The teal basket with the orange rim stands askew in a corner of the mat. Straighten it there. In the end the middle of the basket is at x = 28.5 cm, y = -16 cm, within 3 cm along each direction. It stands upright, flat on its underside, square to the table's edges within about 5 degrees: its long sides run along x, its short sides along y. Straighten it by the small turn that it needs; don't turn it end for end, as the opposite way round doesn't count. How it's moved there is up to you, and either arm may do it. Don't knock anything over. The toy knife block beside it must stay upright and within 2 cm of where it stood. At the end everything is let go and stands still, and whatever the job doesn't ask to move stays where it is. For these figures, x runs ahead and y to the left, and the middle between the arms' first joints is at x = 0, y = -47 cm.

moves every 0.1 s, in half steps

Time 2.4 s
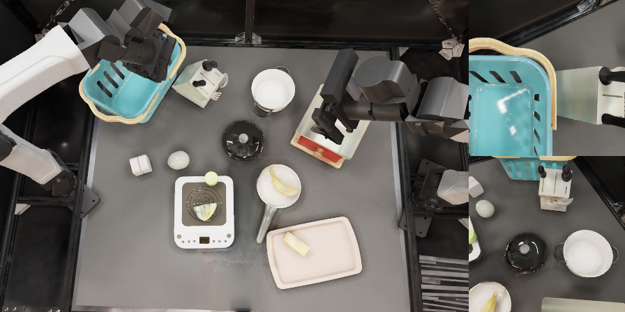C575 R548681320435570530543501590073 L458695351524589538588496453044

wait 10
L502520504494502503500
L503540506492502509500
L502550507490502510500
L503560506488502513500
L502562507488502513500
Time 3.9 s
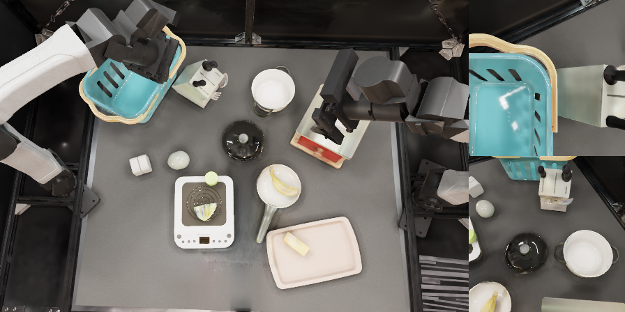C575 R548681320435570530543501590073 L458699351521591536588498453044

L500558506489502512500
L500552506489502509500
L500548506489502509500
L502544504490502507500
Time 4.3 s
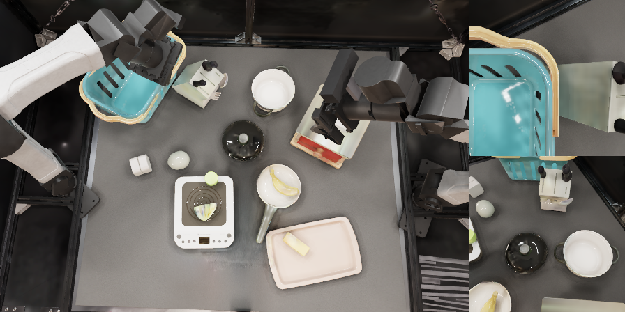C575 R548681320435570530543501590073 L458703352517593533588500453044

L502544504490502507500
L500542503492502506500
L500542503492502506500
L500540503492502506500
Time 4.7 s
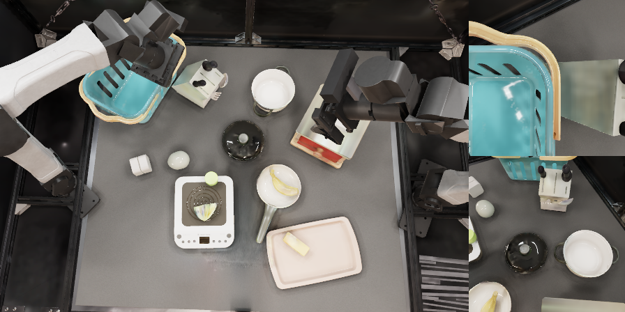C575 R548681320435570530543501590073 L458705351516594531588501453044

L502536504493502505500
L502532504494502503500
L502530504494502503500
L502528504494502503500
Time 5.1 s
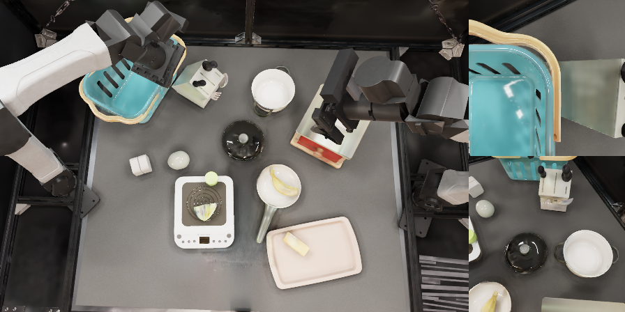C575 R548681320435570530543501590073 L458706352515594531588501453044

L502528504494502503500
L500526503
L499516501
L500506503
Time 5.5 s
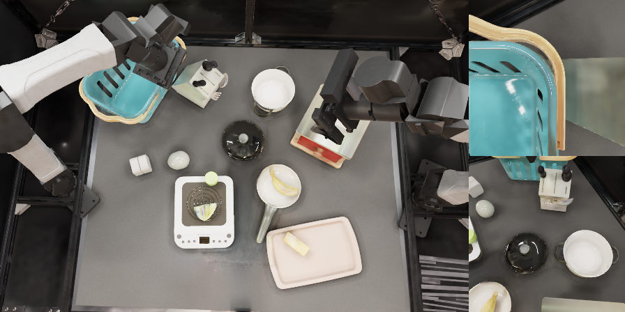C575 R548681320435570530543501590073 L458709352513595529588503453044

L503498503
L503498500
L503498497
hold
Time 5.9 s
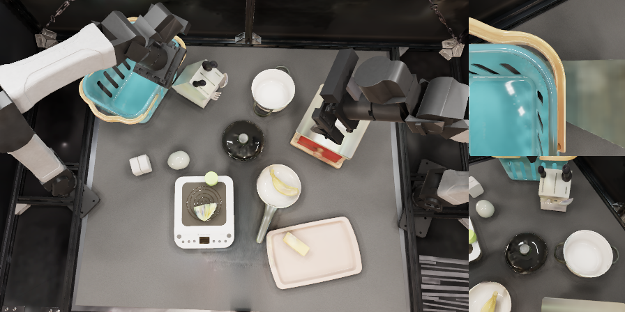C575 R548681320435570530543501590073 L458709352513595529588502453044

hold
L501498499500500500460
L501498499500500500460
L500498500500500500470
